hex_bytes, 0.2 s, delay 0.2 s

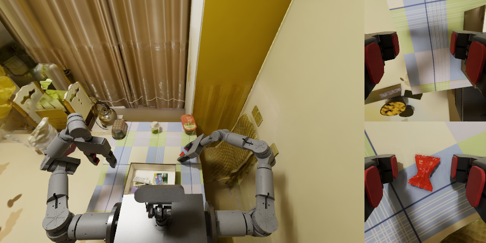R 47 1197 691, -42 88 22, 45 0 89, 106. L -490 1028 511, 0 100 -1, 98 0 -18, 106. Camera 1695, 2 75 66, 100 -3 0

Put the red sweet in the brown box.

80D7F87FF8008008000C1800800800800800800000
